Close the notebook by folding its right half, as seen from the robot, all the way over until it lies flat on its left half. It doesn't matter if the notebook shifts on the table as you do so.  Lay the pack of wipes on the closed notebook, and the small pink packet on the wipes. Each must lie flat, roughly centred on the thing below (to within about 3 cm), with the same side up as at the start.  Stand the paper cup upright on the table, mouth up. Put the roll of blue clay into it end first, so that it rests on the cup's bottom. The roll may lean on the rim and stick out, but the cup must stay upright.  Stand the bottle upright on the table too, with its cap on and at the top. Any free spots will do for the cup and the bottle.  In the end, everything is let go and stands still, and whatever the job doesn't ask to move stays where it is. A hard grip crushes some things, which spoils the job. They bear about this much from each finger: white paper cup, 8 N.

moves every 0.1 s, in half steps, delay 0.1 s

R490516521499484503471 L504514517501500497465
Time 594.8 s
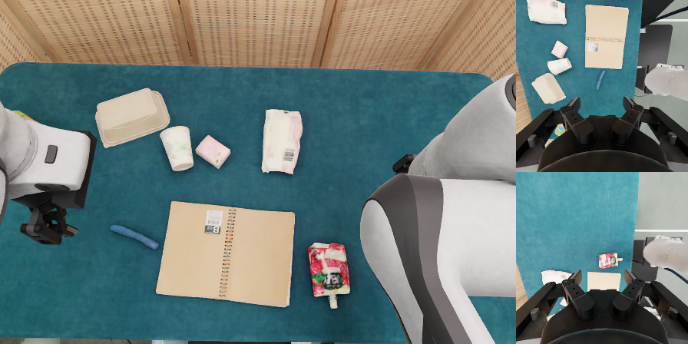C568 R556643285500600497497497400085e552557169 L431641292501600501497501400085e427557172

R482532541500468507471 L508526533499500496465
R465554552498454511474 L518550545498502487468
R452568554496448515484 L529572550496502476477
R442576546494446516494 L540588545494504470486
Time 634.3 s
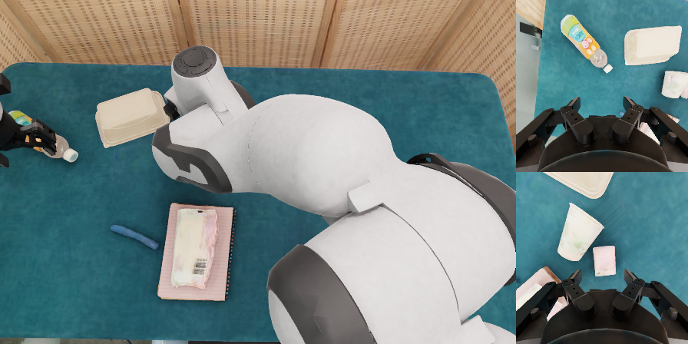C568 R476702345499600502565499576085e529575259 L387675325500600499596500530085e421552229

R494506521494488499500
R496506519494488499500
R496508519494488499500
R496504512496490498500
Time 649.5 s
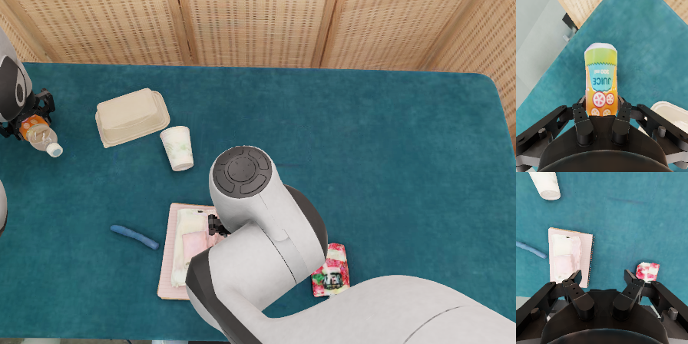C568 R500682290502600501600498507084e549549210 L368699355480598493569519570056e418574267

R574474503498508504500 L488480493476522507490
R579474503498508504500 L487478492473522506490
R590472505497508502500 L484476491469524508490
R577476504497506502500 L486478493474520508490
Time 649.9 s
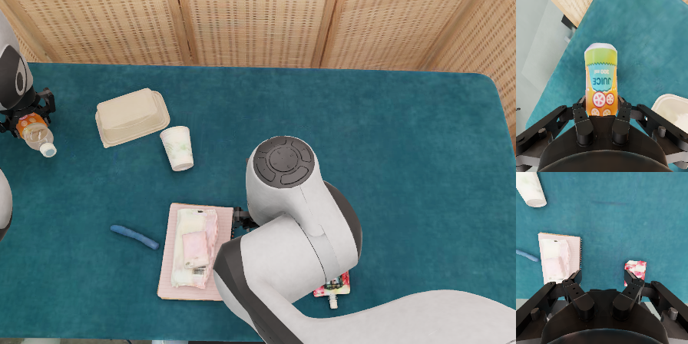C568 R511678292501600501600499502084e553549204 L368698355478597486575526561056e418575268

R578474505498506501500 L484476494474520508490
R583474505498506501500 L483476492472522509490
R594474507498506501500 L482472491469524508490
R579478507 L483474492475520509490
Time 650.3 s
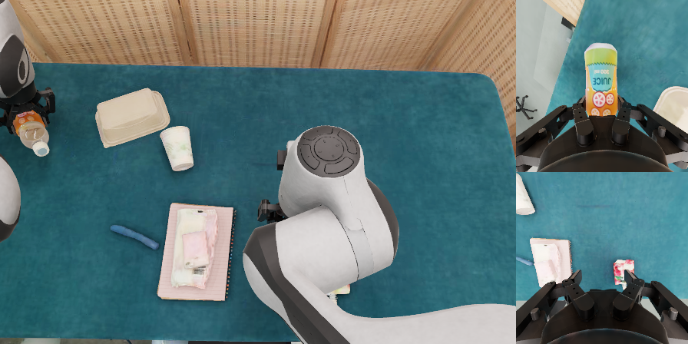C568 R522675293500600501600500496084e556549199 L367696355476594478581532550056e418577270

R581478506498504501500 L482474495475520509490
R584476507497506499500 L481472493472522509490
R594474507497506499500 L480470492469524508490
R578478505 L481472493475520509490
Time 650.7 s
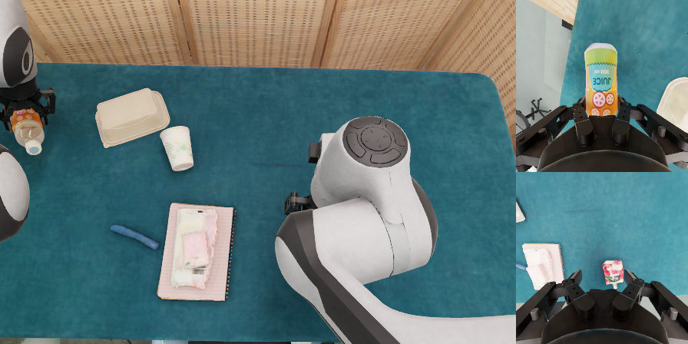C568 R534672294500600500600500492084e559550195 L367694354472592472585537538056e419580272

R581474506500506500500 L479472494475520509490
R584472507500506500500 L478470493473520511490
R594470507497508499500 L477468491471522510490
R579474507 L478470493473518511490
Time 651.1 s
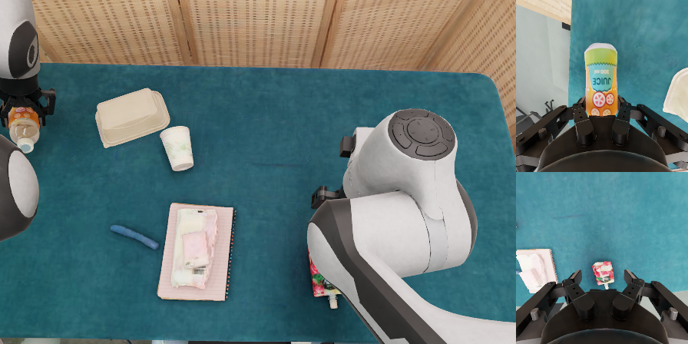C568 R546670295500600501599500487084e560550192 L366692354468588466587541525056e419582274

R580466509497506499500 L478468496473520511490
R582462510498506501500 L475466495473522511490
R590456509498506501500 L475464495471524510490
R578460508 L477466494475518509490
